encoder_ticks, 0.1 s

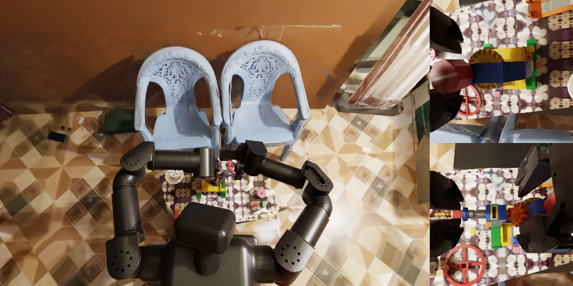R joints -74 -41 85 -108 -15 64 67, 403 -125 236, -17 17 -97, 99 2 -17, 13. L joints -92 17 -102 -103 -108 -70 6, 394 -18 236, 9 -16 -98, 100 -1 9, 50. Camera 35 -27 1405, 43 2 -90, 2 -100 -1
1210,1585,3018,815,1874,2778,2812,13,1003,2242,889,878,818,1254,2115,50

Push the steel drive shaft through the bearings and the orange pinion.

1210,1586,3018,823,1872,2772,2817,0,973,2273,907,844,840,1237,2122,56
